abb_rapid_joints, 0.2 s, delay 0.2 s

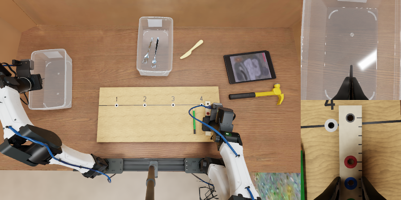R joints -7 63 24 -29 -2 -5, 226 -276 48, 38 -2 -92, -5 -100 0, 25. L joints 41 116 104 -54 15 31, 398 529 163, 45 4 -89, 10 -99 0, 4. Camera 145 0 919, 20 2 -98, 0 -100 -2
T_ROB_R: MoveAbsJ [-7.4,62.8,24.4,-28.6,-2.4,-4.9], vmax, fine, tool0;
T_ROB_R: g_MoveTo 25.3;
T_ROB_L: MoveAbsJ [40.6,115.6,104.1,-54.2,14.9,31.1], vmax, fine, tool0;
T_ROB_L: g_MoveTo 3.6;

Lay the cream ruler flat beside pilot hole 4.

T_ROB_R: MoveAbsJ [-0.2,62.8,23.6,-27.8,-0.4,1.2], vmax, fine, tool0;
T_ROB_R: g_MoveTo 0.4;
T_ROB_L: MoveAbsJ [40.9,116.7,93.3,-42.2,14.9,31.3], vmax, fine, tool0;
T_ROB_L: g_MoveTo 0.0;
